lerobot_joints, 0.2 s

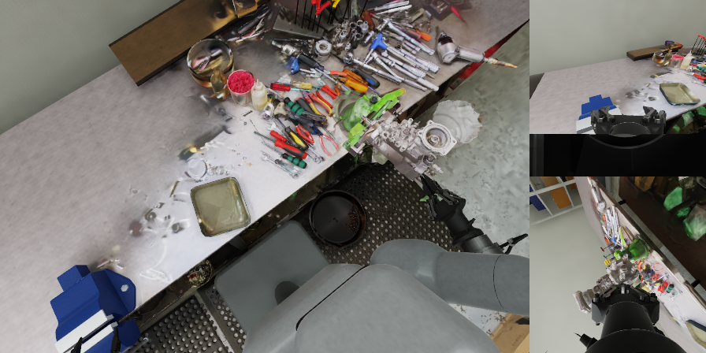R joints -40 -71 -109 139 162 -40 -75, 110 -474 293, 91 -29 -28, -8 55 -83, 9. L joints 134 -49 -113 -124 -53 35 49, 295 443 242, 75 -32 -57, -38 -92 1, 89. Camera 184 6 1103, 22 -16 -96, -59 -80 0
{"right_j1.pos": -39.9, "right_j2.pos": -70.9, "right_j3.pos": -109.1, "right_j4.pos": 139.3, "right_j5.pos": 162.3, "right_j6.pos": -40.1, "right_j7.pos": -75.4, "right_grip.pos": 10, "left_j1.pos": 134.2, "left_j2.pos": -48.9, "left_j3.pos": -113.1, "left_j4.pos": -123.6, "left_j5.pos": -52.9, "left_j6.pos": 35.1, "left_j7.pos": 49.2, "left_grip.pos": 100}

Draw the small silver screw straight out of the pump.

{"right_j1.pos": -35.1, "right_j2.pos": -71.0, "right_j3.pos": -111.5, "right_j4.pos": 139.7, "right_j5.pos": 160.1, "right_j6.pos": -32.5, "right_j7.pos": -76.1, "right_grip.pos": 0, "left_j1.pos": 134.2, "left_j2.pos": -48.9, "left_j3.pos": -113.1, "left_j4.pos": -123.6, "left_j5.pos": -52.9, "left_j6.pos": 35.1, "left_j7.pos": 49.2, "left_grip.pos": 100}
